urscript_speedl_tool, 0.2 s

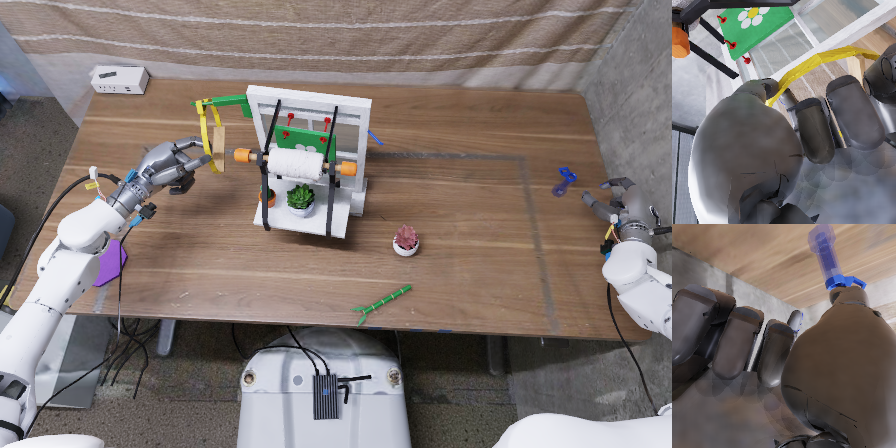R 605 843 513, -26 67 70, -93 0 -36, 38, tips -37 -142 234, -34 -186 235, -14 -149 135, 6 -152 126, 27 -155 120. L -263 714 527, 100 -1 9, -8 38 92, 4, tips -34 159 225, -35 167 224, -9 138 133, 10 140 129, 36 142 125. Camera 947, 0 89 45, 100 0 0

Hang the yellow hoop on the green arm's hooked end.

speedl(in_tool([0.000, 0.000, 0.000, 0.00, 0.00, 0.00]), a=5) # right
rq_move(150) # right
set_thumb([0.000, 0.000, 0.000]) # right
set_index([0.000, 0.000, 0.000]) # right
set_middle([0.000, 0.000, 0.000]) # right
set_ring([0.000, 0.000, 0.000]) # right
set_little([0.000, 0.000, 0.000]) # right
speedl(in_tool([0.000, -0.002, -0.001, -0.01, 0.02, 0.02]), a=5) # left
rq_move(214) # left
set_thumb([0.000, 0.000, 0.000]) # left
set_index([0.000, 0.000, 0.000]) # left
set_middle([0.000, 0.000, 0.000]) # left
set_ring([0.000, 0.000, 0.000]) # left
set_little([0.000, 0.000, 0.000]) # left
